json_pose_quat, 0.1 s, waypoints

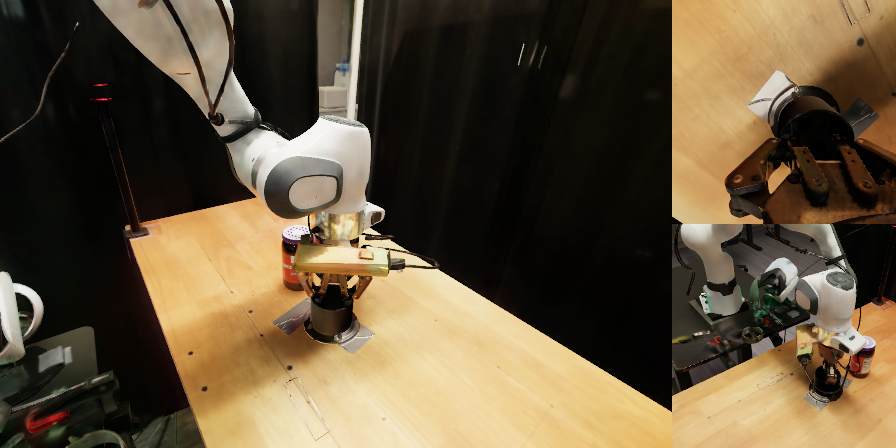R 580 85 39, 0 0 -100, -83 56 0, 31. Camera 307 -314 472, 50 73 -47, 84 -54 5
{"arm": {"position": [0.580, 0.085, 0.039], "rotation": [0.003, 0.466, -0.885, 0.000], "gripper": 0.031}}

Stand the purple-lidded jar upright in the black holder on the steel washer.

{"arm": {"position": [0.578, 0.088, 0.115], "rotation": [0.003, 0.461, -0.887, 0.000]}}
